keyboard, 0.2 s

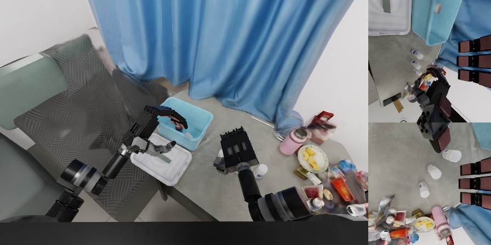R 223 708 350, -47 79 40, 72 8 69, 73, tips -28 91 161, -13 168 192, -19 189 166, -17 208 137. L -29 555 363, 92 -33 -20, -29 -26 -92, 70, tips -25 -97 158, -15 -171 181, -23 -191 154, -22 -209 125. Base. Camera 917, 1 79 62, 100 -1 0

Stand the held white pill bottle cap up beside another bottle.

R> r4 s6 x1 L> x1 B 0 0 -0.1
